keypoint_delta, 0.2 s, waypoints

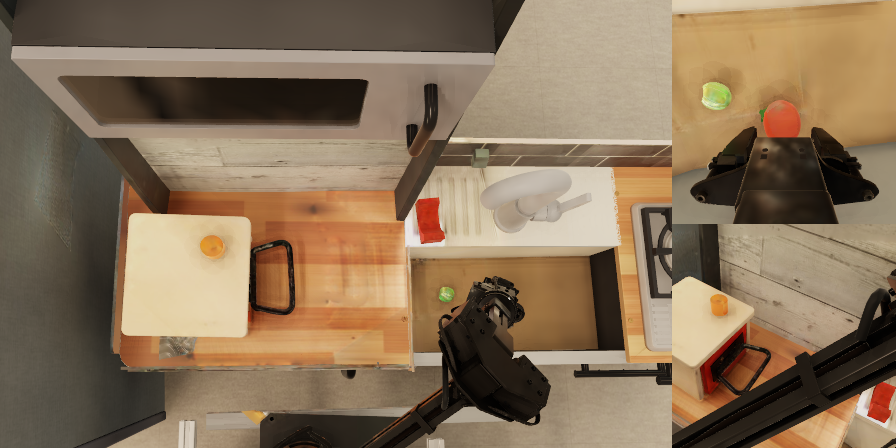R 272 929 49, 17 98 -12, 98 -18 -5, 48. Camera 997, 5 98 21, 100 -5 0

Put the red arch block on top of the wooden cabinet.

R496471497491501514501503512
